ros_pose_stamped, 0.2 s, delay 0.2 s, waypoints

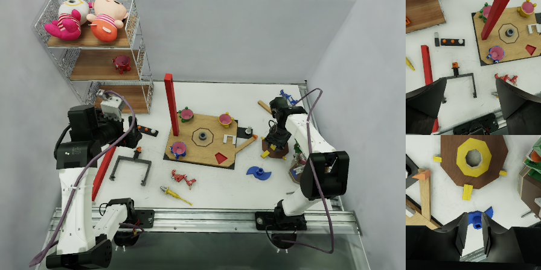R 288 -292 105, 15 -21 -97, -60 -79 8, 22. L 235 274 295, 76 -31 -57, -31 -95 10, 86. Camera -160 31 953, 51 -2 -86, 1 -100 3
right_pose: {position: {x: 0.2882, y: -0.2925, z: 0.1049}, orientation: {x: 0.941, y: -0.311, z: 0.106, w: 0.079}}
right_gripper: {position: 0.0222}
left_pose: {position: {x: 0.2354, y: 0.2742, z: 0.2948}, orientation: {x: 0.879, y: -0.115, z: 0.448, w: 0.117}}
left_gripper: {position: 0.0862}

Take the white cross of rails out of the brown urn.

right_pose: {position: {x: 0.2270, y: -0.3938, z: 0.1869}, orientation: {x: 0.976, y: 0.183, z: -0.027, w: 0.118}}
right_gripper: {position: 0.0212}
left_pose: {position: {x: 0.2354, y: 0.2742, z: 0.2949}, orientation: {x: 0.879, y: -0.118, z: 0.449, w: 0.112}}
